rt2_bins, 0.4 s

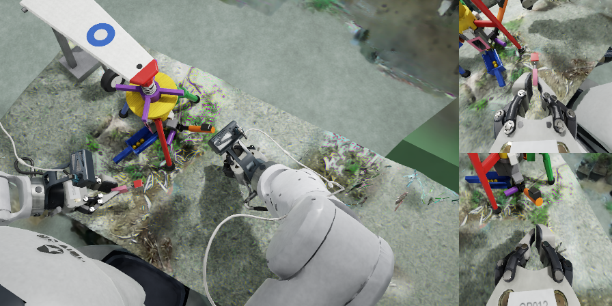R 465 -44 51, 27 77 -58, 94 -33 0, 0. L 266 119 67, 59 -63 -51, -72 -69 2, 9. Camera 176 -213 956, 30 17 -94, 48 -88 0

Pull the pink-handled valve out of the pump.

0 128 128 128 128 128 128 255 114 119 109 128 130 107 255
